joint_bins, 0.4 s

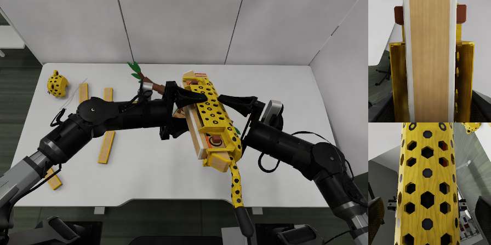R joints 14 61 -44 92 48 15, 244 -82 380, 47 88 -9, -41 13 -90, 95. L joints -35 80 -68 -77 41 -24, 262 -35 382, 24 -94 -25, 41 -14 90, 63. Camera 4 -2 856, 43 -1 -90, 2 -100 2

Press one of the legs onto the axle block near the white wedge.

136 131 126 131 119 128 142 127 127 129 128 125 128 57
